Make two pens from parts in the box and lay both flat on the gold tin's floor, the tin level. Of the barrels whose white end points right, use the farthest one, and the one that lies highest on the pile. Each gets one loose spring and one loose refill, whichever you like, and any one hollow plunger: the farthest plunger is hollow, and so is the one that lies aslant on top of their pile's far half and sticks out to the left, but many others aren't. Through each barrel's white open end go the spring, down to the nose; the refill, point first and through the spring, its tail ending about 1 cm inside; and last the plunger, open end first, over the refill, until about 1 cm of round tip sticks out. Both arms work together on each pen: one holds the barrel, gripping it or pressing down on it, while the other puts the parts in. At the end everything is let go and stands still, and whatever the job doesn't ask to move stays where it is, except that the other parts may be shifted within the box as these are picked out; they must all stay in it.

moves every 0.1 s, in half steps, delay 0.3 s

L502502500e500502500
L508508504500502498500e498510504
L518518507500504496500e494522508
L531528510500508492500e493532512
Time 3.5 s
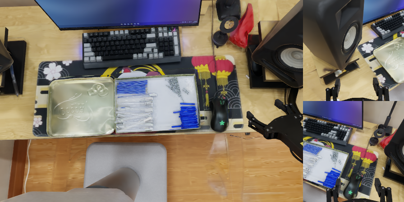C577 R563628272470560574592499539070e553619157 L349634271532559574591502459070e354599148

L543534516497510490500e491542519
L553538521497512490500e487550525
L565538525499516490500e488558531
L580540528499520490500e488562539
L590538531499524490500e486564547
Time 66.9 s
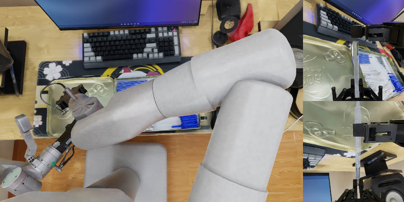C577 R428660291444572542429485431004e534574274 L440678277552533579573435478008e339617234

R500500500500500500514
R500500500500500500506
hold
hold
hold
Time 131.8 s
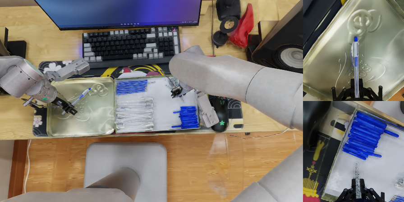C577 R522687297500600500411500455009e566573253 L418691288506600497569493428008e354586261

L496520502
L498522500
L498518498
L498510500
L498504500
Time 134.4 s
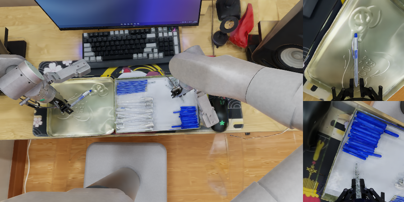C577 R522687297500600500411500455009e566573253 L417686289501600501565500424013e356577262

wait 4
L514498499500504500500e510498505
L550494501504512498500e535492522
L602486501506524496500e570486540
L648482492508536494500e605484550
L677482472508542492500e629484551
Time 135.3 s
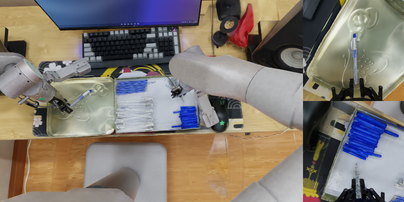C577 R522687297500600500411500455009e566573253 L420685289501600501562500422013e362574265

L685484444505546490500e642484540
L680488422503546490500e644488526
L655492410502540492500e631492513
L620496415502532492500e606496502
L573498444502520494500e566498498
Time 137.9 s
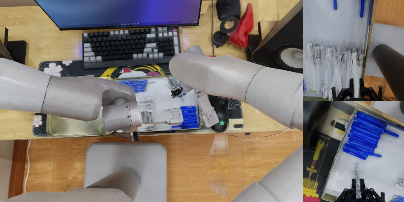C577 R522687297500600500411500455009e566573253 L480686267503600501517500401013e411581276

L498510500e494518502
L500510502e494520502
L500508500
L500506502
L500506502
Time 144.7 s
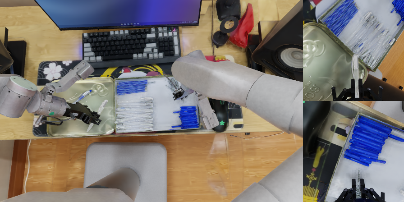C577 R524691296500600500410500457008e568579251 L448677277549587499568461438007e348584256

R506508498 L480500501503474482493
R504508498500502500500 L482500501503476482493
R504508498 L484500499503476482493
R506508496 L484500501505476484493
R506514498 L488500497507476484493
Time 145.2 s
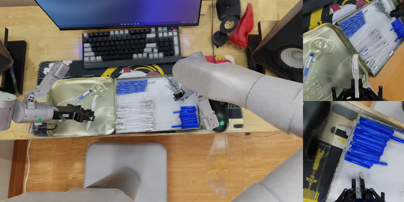C577 R525693296500600500409500458008e568579251 L443676279563576516572450453007e337588243

R502520500 L490500497507476484493
R500514498e502516500 L492502494507478486493
R500506498e504512496 L492502496509478485493
R504506492 L494502494509478485494
R505506488 L494502492509478487494
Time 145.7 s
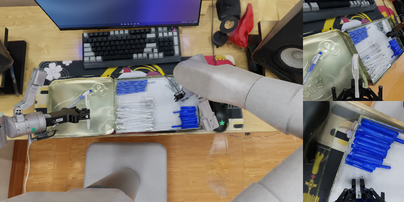C577 R525695296500600500409500458008e568580251 L440675280568565534574443463007e332592233

R507504484 L496502492509480487494
R509504481 L498502492509480489494
R509504481 L500504494511480489494e504534498
R509504483 L504502492511482489494e506540502
R507504488 L502504492512480491494
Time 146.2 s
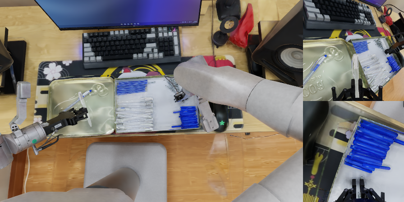C577 R525695295500600500409500458007e570582250 L438674282565551556573438472007e331597230

R506504492 L502504494512480493494
R506500494 L504504492512482493494
R504494494 L502506492512484495494
R504494496 L504506492506490498494
R496492502 L504508492
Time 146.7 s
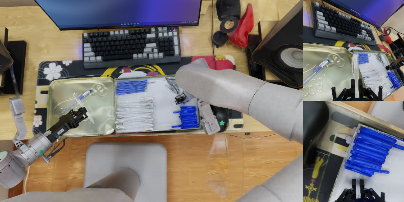C577 R526695293500600500409500458007e570582249 L438673282558539572573436476007e333604232

R492492506 L502502498e497510488
R490492509 Le497508486
R489492511
R491492511
R492492508
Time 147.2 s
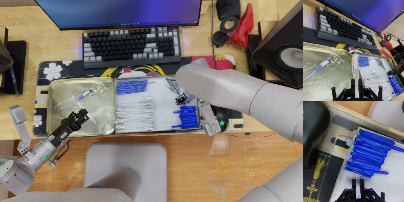C577 R526694292500600499409500459007e571581248 L438674281554535577573436479007e336610233

R492494508
R492494508
R492494508
R492494508
R492492508
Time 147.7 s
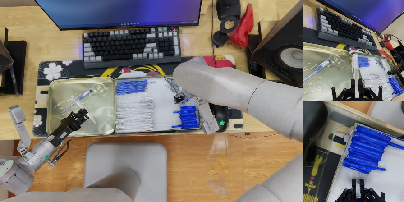C577 R525693293500600499409500459007e570581249 L438674281554535577573435479007e335610233

R494492508
R496490506
R496490506
R496490504
R498490504
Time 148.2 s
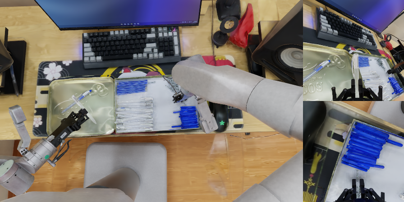C577 R524693294500600499409500458007e569580250 L438674281554535577573436478007e335610233

R498492504 Le497506490
R498494504 Le497506490
R496496502
R496496502
R498496504
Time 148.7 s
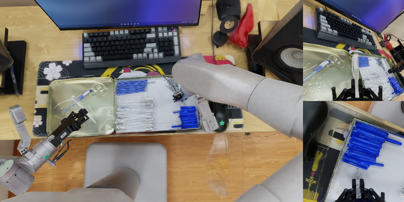C577 R524691294500600499409500458007e569580250 L438674281554535577573436478006e335610232

R498496504
hold
hold
hold
hold
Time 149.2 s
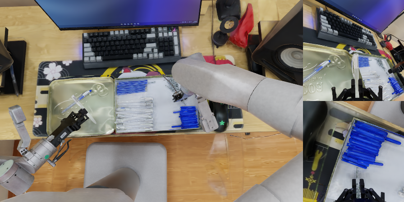C577 R524691294500600500409500458007e569580250 L438674281554535577573435478006e335611231

R500512500
R498524500
R498530498
R500526496
R500524496
R500516498
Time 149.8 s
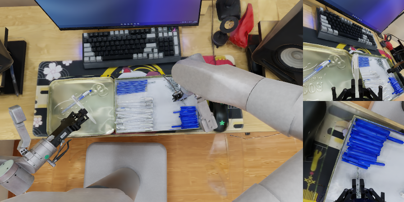C577 R523694295500600500409500459007e569581250 L438674281554535577573436478006e335611231

R500510496
R500504498500500500495
R500504498500500500495
R500504498
R500504498
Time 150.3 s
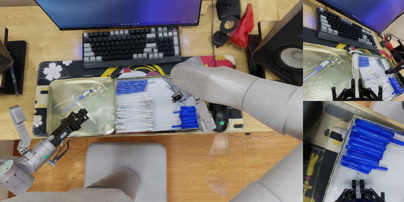C577 R523696295500600500409500459006e568582251 L438674281554535577573436478006e335611231

hold
R500502498500500500504
R500490498
R500478498
R500480500
R500478504
R500472502
R500464504
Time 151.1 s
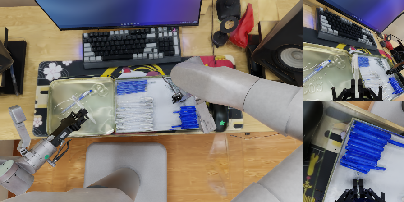C577 R523694294500600500409500458004e569581251 L438674281554535577573436478006e335611231

R500464506
R498468506
R498480506
R500490504
R500494502
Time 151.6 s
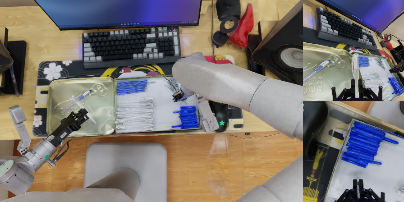C577 R523689294500600499409500459004e570579249 L438674281554535577573436478006e335611231

R500496502
R500496504
R500496504
R500496502
hold
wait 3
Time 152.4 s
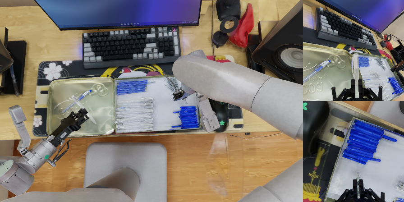C577 R523687294500600500409500459004e569579250 L438674281554535577573436478006e335611231

R479498511504496502500e493502510
R418490538518484505500e476512531
R329478563535472512500e453526559
R245460558543464526500e430542576
R191434527546464540500e414556579
R300456497525478527500e444540547
R302442471520480533500e440544541
R274406466524486545500e428554542
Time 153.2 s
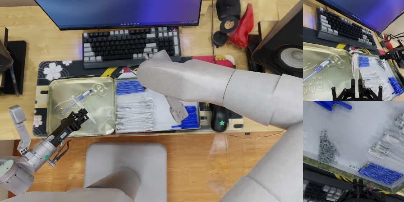C577 R487679308486595527417503444004e561583259 L438674281554535577573436478006e335611231

R265388443521484549500e422558540
R355426450510490534500e447542523
R440472471503494514500e478520507
R485498489
R498502496
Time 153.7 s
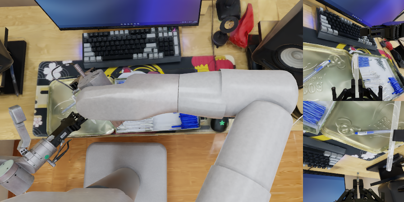C577 R435658303452577542426490433004e546594269 L438674281554535577573436478006e335611231

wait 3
R487502489500500504500e494510500
R468500468501500510500e486524501
R462500458501500512500e484528501
R476500469500498506500e490516501
R493502488
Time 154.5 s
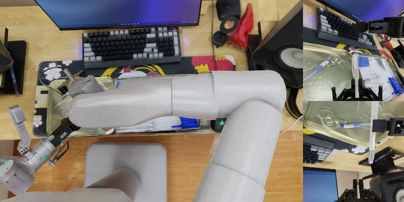C577 R430655299448574542427488432004e543597270 L438674281554535577573436478006e335611231

hold
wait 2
R502492506 L500504500496502502494
R505482514 L500506502490506503494
R507474522 L498504504488506503494
R509478522 L496500508494504502494
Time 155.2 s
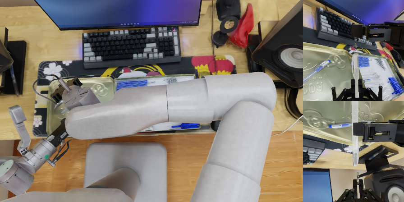C577 R426655295445572542429485431004e541600270 L438675281554537576574436479006e335610231

R517484515 L498500506494504502494
R525488511 L498504504490506505494
R531490510 L498502506490506505494
R528490508 L498498506492506502494
R528490508 L500500506492506502494
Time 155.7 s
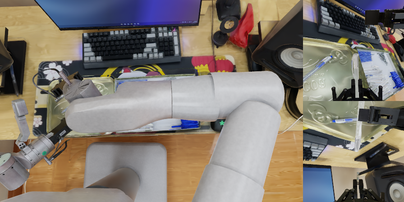C577 R428651298445572542429485431004e544597269 L438676281556544570574436481006e333607230

R528488508 L498502506490506505494
R531488510 L498502506490506507494
R526488509 L498498506492506504494
R526490509 L500500506492506504494
R528490508 L498502506492506506494
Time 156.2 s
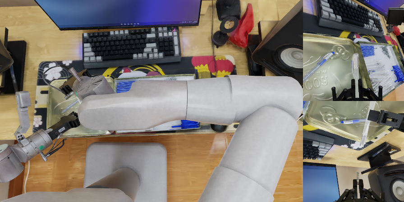C577 R435649299445572542429485431004e551595266 L437678281558554561576438482006e332603229

R533488510 L498502508492508508494
R528488508 L496502508492506506494
R526488509 L497502510492506506494
R528488508 L496506508492506508500
R531488510 L497504510492508508500
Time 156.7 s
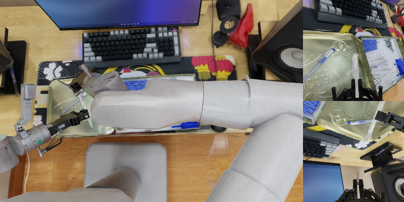C577 R442647300445572542429485432004e556593262 L437679281559562552578440482000e331600229

R529490510 L500502506492508506500
R500500500 L500500500500500500500
R500500500 L500500500500500500500
R500500496 L500504494
R506500502
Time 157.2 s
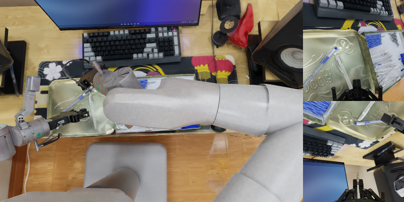C577 R447646302445572542428485432004e561592259 L437681282558568545580443482000e332599231

hold
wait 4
R510496503 L502504500496504506533
R522492505 L504508498495506512533
R530490508 L506504502495508516527
R526490509 L506502500495508512508
